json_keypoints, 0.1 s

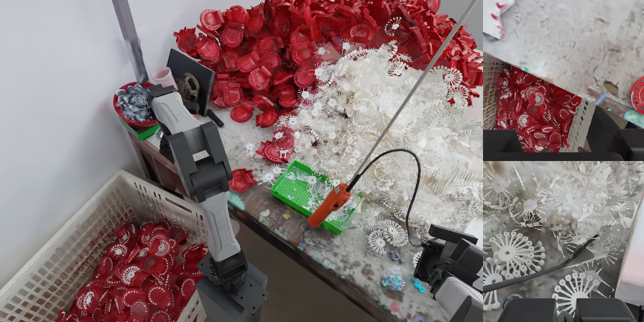R 341 -182 463, 69 21 -69, 31 -95 2, 0. L 146 527 557, 22 9 -97, 43 -90 1, 33. Camera -202 7 1302, 49 39 -78, 62 -78 0
{"right": {"points": [258.2, -206.8, 546.2, 338.0, -172.5, 462.8, 344.1, -191.5, 463.2]}, "left": {"points": [119.7, 516.6, 673.6, 157.0, 503.2, 557.3, 134.0, 551.3, 556.6]}}

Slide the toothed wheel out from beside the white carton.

{"right": {"points": [233.9, -195.4, 544.6, 310.5, -158.6, 459.3, 316.7, -177.6, 459.1]}, "left": {"points": [119.8, 516.5, 673.7, 157.4, 502.8, 557.4, 134.0, 551.6, 556.7]}}
